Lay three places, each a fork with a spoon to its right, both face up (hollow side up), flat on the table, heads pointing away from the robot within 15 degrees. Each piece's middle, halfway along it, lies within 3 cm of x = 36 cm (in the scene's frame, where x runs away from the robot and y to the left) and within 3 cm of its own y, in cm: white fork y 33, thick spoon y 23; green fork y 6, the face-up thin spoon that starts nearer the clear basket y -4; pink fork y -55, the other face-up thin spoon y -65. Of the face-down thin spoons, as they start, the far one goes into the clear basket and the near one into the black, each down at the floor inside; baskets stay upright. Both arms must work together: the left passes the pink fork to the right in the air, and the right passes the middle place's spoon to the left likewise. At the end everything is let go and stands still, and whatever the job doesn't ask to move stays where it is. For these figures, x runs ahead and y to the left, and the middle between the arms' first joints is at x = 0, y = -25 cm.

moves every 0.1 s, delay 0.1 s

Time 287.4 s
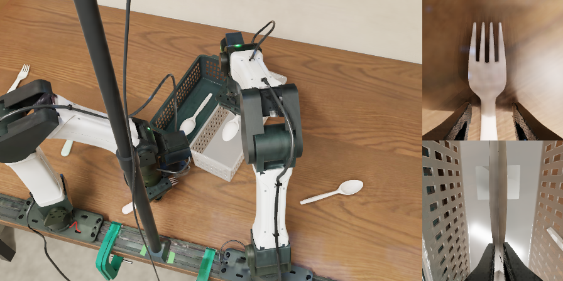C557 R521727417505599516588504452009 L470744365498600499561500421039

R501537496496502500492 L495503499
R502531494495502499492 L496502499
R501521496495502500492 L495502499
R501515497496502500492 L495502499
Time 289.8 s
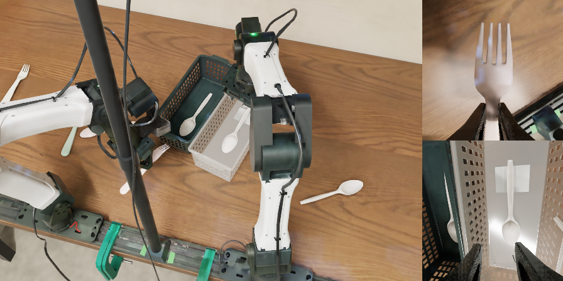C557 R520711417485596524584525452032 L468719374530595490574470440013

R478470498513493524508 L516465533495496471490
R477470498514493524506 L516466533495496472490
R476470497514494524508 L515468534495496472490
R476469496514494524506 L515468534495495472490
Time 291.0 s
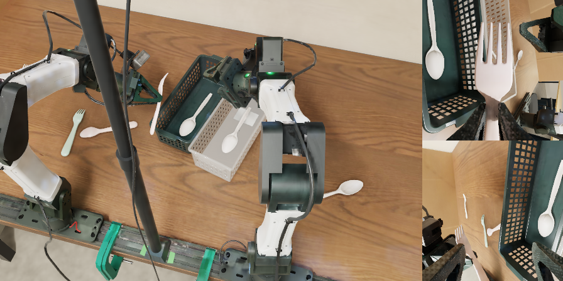C557 R503694419428547552546587486061 L475699413590544499542415469013

R479472489507494525500 L503471530484492474490
R478473489507494524500 L501476526481492475490
R479477488505494523500 L499483521476493478490
R480483488502493520500 L498488517474495482490
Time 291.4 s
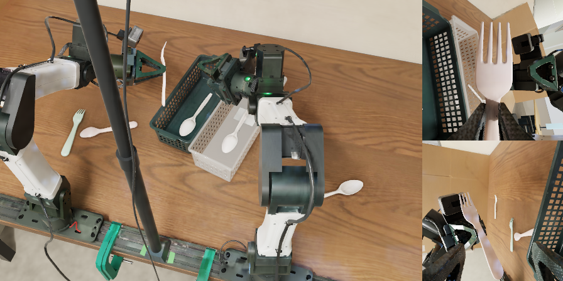C557 R500687420420523556528596501061 L477690425598520508521408467013

R482491489498493517500 L497493515474496485490
R487500491495495511500 L496499509477497491490
R487502494494496508500 L496500509479498493490
R486499497498496506500 L496497510486497493490
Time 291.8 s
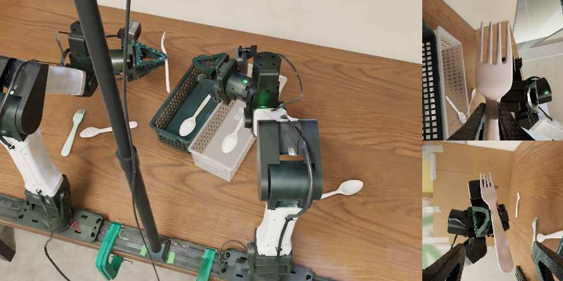C557 R496684419416507553512599504061 L478687430599505510506402484013

R485498499500496505500 L496496512489497493490
R487500500499497504500 L495499512489497495490
R489499500500498503500 L495500512490496495490
R489497501501498503500 L495497513493496495490
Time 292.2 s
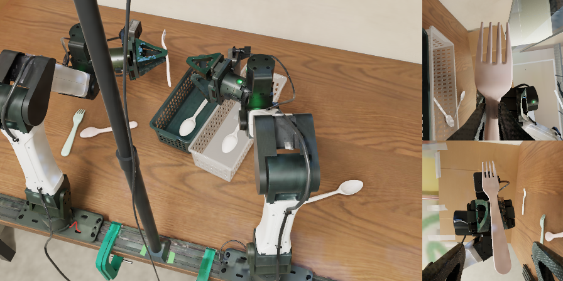C557 R492684419414504551507600505061 L478686432600499510500401489013

R490496502502499503500 L495497515494495495490
R492496502 L495498515494495496490
R495495501 L495497513496495497490
R497494501 L495496511498496498490
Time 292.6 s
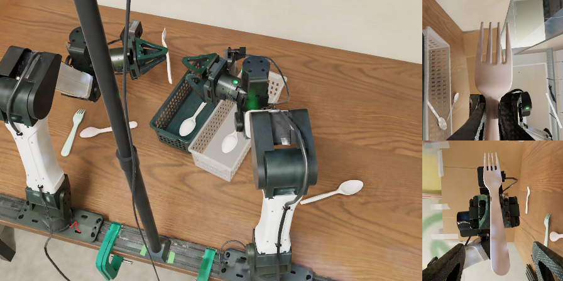C557 R490684420413502550504600504061 L478686434599495511496400495013

R497494501 L495495510499496499490
R497494500 L495496509500496500490
R497494500503500500500 L495496509501496500490
R498494500 L495495508502497499490
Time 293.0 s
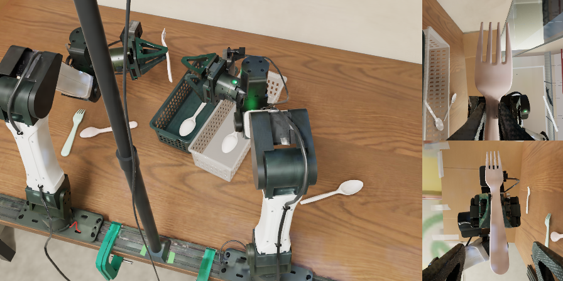C557 R489684420413501550504600504061 L478686435599495513495400497013

R499495501 L497494506503498499490
R500496501 L499495503
R500496500 L500498502
R500496500
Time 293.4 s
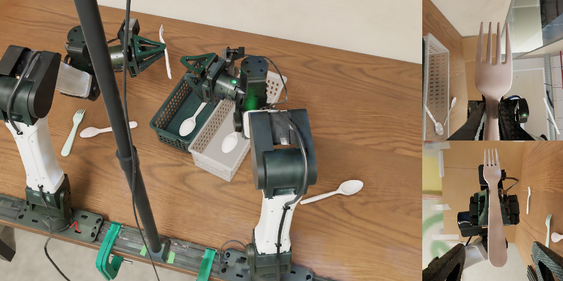C557 R489684420414501550504600505061 L477685436599494515495400495013

R500496500
R500496500
R500497500
R500497500
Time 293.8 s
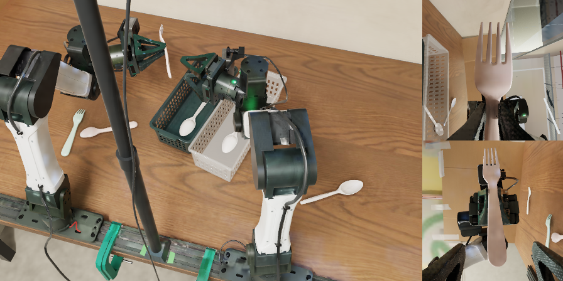C557 R489684420414501550504600505061 L477685436599494515495400495013

R500497500
R500497500
R500497500
R500497500
R500497500
R500497500
R500498500
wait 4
R499498499 L506500495500502501490
R498498499500499500500 L512500490500504501490
R498498499 L511500490500504500490
R497499499 L514498488501505500490
R497500498 L516499486501505500490
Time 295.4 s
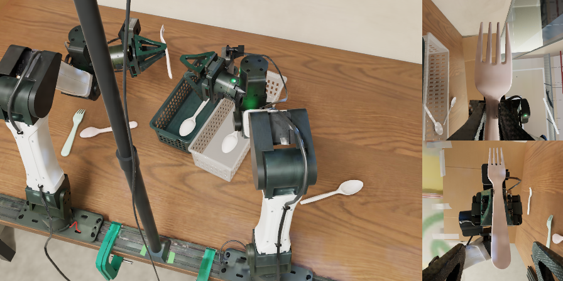C557 R489683420413500550504600506061 L478685436599494514495400495013

R497500498 L517500485500506500490
R498500498 L515500487500505500490
R498500498500499500500 L513500488500505500490
R498500498 L513500488500505500490
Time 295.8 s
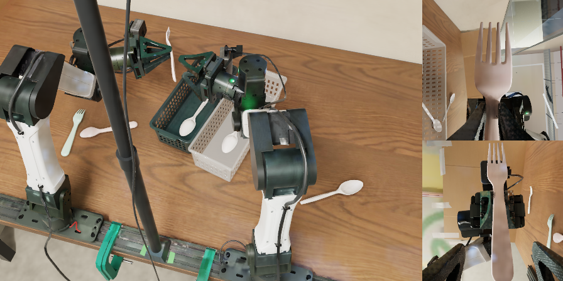C557 R488683419413500549504600507061 L481685433599494510494400495013

R498501499 L513500488500505500490
R498501499 L514500488500505501490
L511501490500504501490
L508500492500503500490
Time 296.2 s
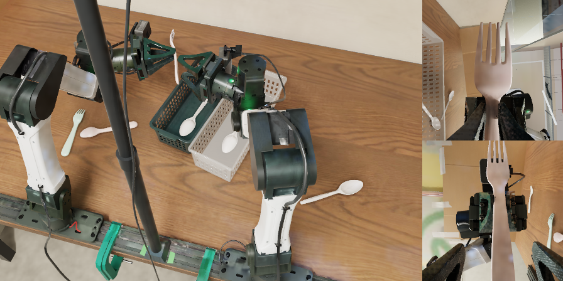C557 R487683419413500549504600507061 L483685432600494508494400496013

L506499493
L506500493
L506501493
L506501494
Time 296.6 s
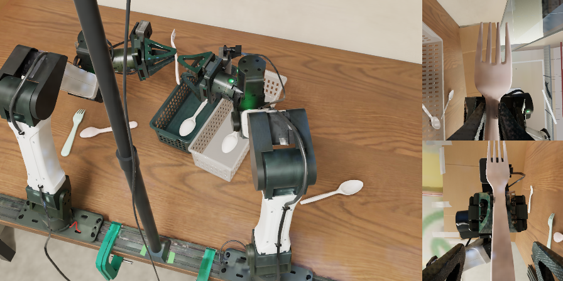C557 R487683419413500549504600507061 L484684431600494507494400495013

L505501495
L503501497
L501501498
hold
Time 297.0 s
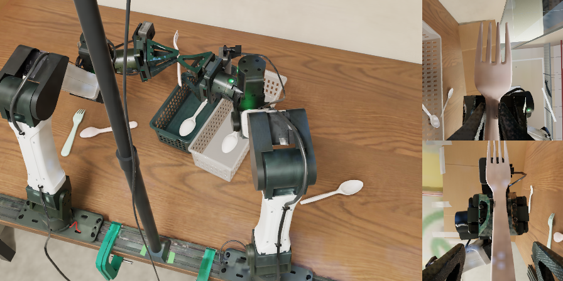C557 R487683419413500549504600507061 L485684430600494505494400496013

hold
hold
R500500499500500500460
R500500499500500500460
R500500499499500500460
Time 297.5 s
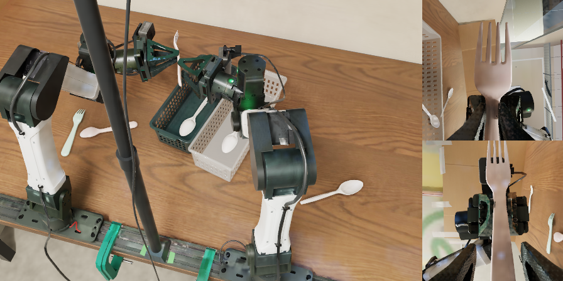C557 R487683419413500549504600506023 L485684430600493505494400495013

R500500499500500500478
R500498499501500500483 L500502499
R500499499500500500483 L500502499
R500499499500500500483 L500502499
L500502499500500501534
L500502499500500501534
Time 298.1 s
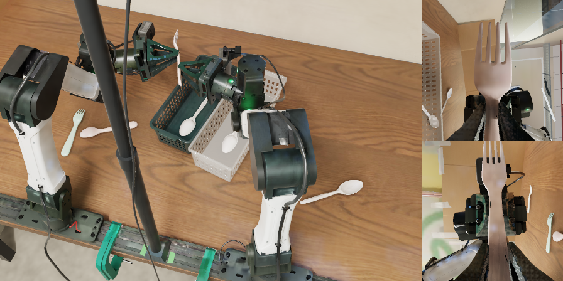C557 R487683419413501549504600506019 L485684430600494506494400497022

L500500499501500500523
L500497499
R500503500 L500497499
R501503500 L500498499
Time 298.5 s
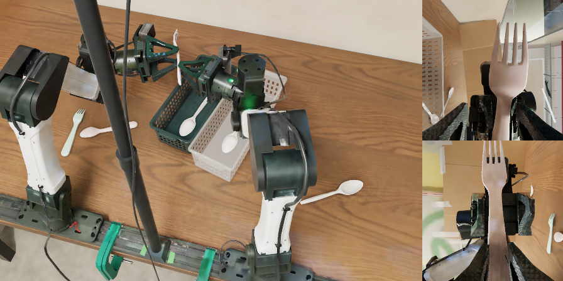C557 R487682419413500549504600507019 L485685430600494506495400497045

R500503500 L488499499
R500503500 L477500498
R508503497 L466504497496498502500
R515503493 L457506497492495504500
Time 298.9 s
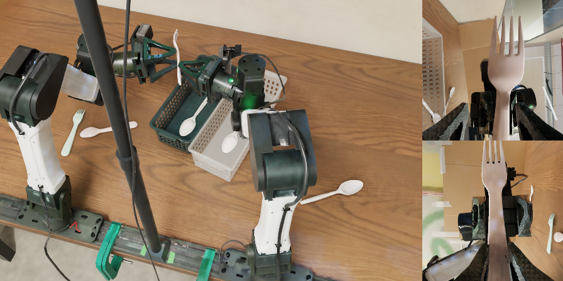C557 R487682419413500549504600507019 L482686429600494506494400495045

R525507488499501495490 L462504495489492507500
R535512485498502490490 L470501494490490509500
R538513484500503485490 L476499494494488510500
R537512484504502483490 L476499499497486510500
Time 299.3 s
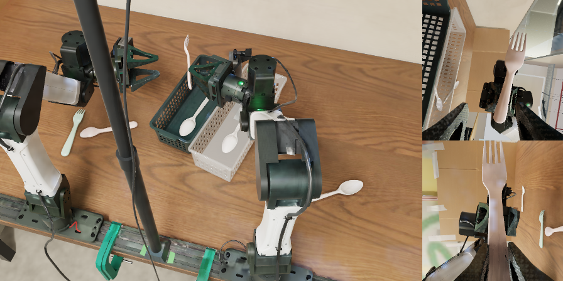C557 R496685416415511552511599498019 L471691426599508514505402521045

R535511484506501481490 L475503503496483511500
R536511487507501480490 L475506505494482512500
R536507490510501480490 L475507505493482513500
R537500495512501479490 L475508506492482513500
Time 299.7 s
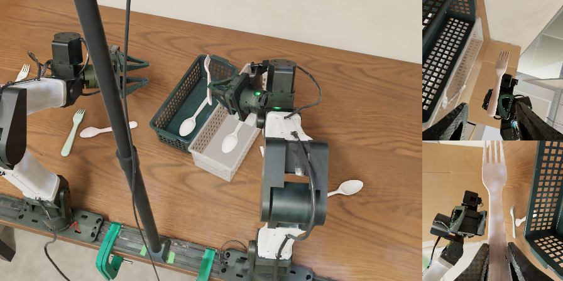C557 R506691410419528553527596491019 L466694424595521525512407534045

R538500497511501479490 L475507508492482513500
R539501498511502478490 L475505509492482513500
R540503498510502478490 L474502510492481513500
R541505497508502478490 L474500511492481513500
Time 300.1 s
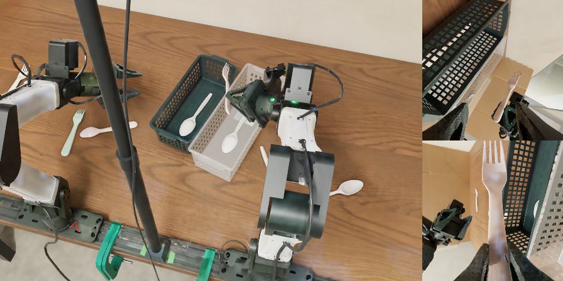C557 R516695406427541554544589491019 L460700422586539533518416552045

R542506497508502477490 L474500511491481513500
R542506497507503477490 L474502510489480513500
R541507496506503477490 L474503509488480513500
R542508496504503478490 L474503508488480512500
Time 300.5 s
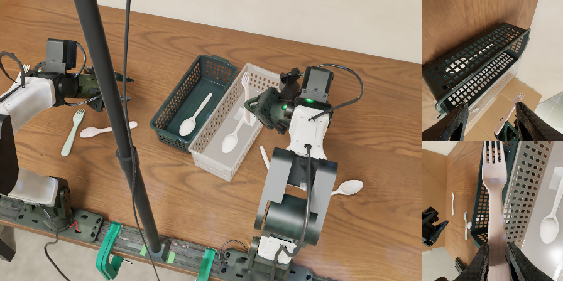C557 R527699402438554557561579491019 L454705420573556538521428567045

R542511496503503478490 L475502508488480512496
R542512496503503478490 L476503507488480512500
R541514494502504479490 L476503507488479512500
R540517492500504479490 L477505505487480513500
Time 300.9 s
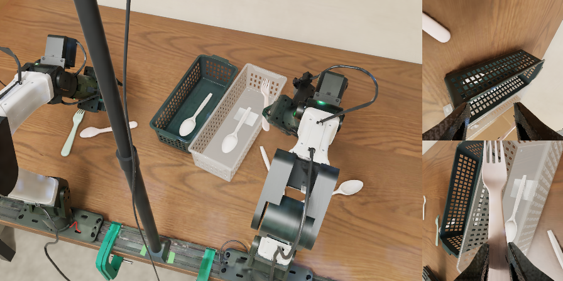C557 R538703400453564561576565490019 L447709420558572538517443580042

R537524489498504480490 L477507504485480513500
R536530487497505481490 L477509505485479513500
R534535485496505481490 L477510504485479513500
R533535485496506481490 L477510503485479513500
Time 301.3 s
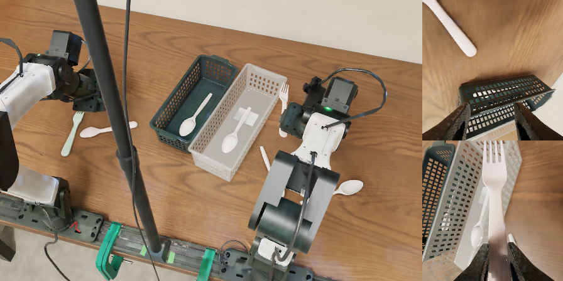C557 R549709399470571563587548488019 L442712418542584533510460591042

R531537485495506481490 L477510503485479513500
R530538485495506482490 L477510504485479513500
R529540485494507482490 L478511503486479513500
R528542484494507483490 L478511503486479513500
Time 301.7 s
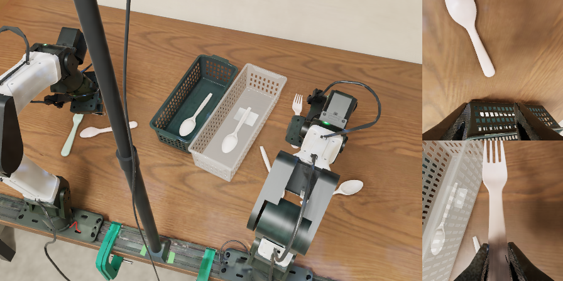C557 R558719397491575565595526483019 L435718416524595520497480598042

R525544483493507484490 L480511502486480513500
R521545483491507486490 L482510503488481513500
R516541484491506489490 L485507504491484511500
R510536486492505493490 L488508504494487508500
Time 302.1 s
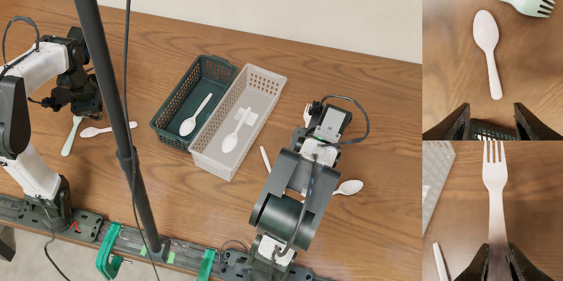C557 R564727396506576565597511478019 L431722415513599509486493599042

R505533488493503497490 L490508504496490506500
R501531489494502499490 L492509504496492505500
R500528490494502500490 L493508503497493505500
R499526490494501501490 L493508503497493504500
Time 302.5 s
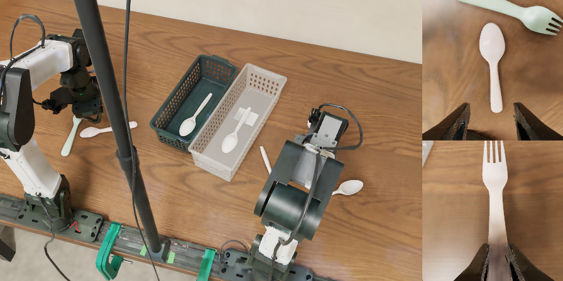C557 R567734395512576563597505475019 L429726415507600504479498598042

R498524490495501501490 L494507503498494504500
R498524490495501501490 L494508503498494504500
R498524490495501501490 L494508503498494504500
R497522490495501501490 L494507502498494504500
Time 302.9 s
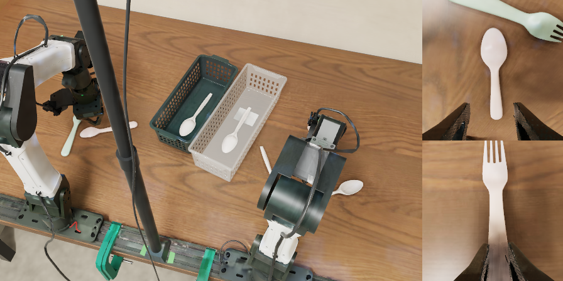C557 R567737395514576563597503475019 L428728415505600501477500597042

R496519490495501502490 L495505502498495503500
R496517491495501502490 L496503502499496503500
R497515492496501502490 L496503502499496502500
R497515492496501502490 L496502502500496502500
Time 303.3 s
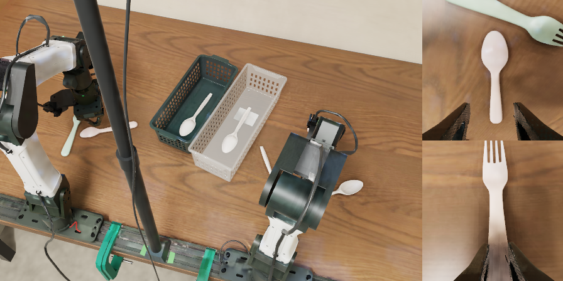C557 R567738394514577562597502475019 L428728415504600501476501597042

R497515491496501502490 L496502502500496502500
R497515491496501502490 L496502502500497502500
R497512493496501502490 L497501502
R499506496 L498500501
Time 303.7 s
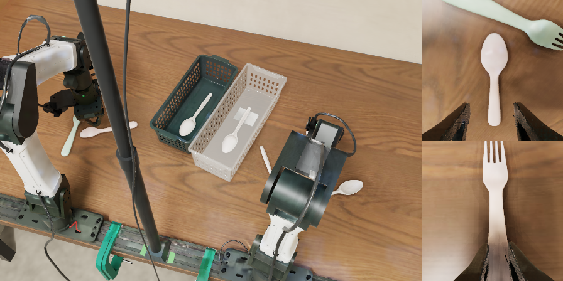C557 R567741393514578561597503475019 L427729415503600500473500596042

R500502498
hold
hold
hold
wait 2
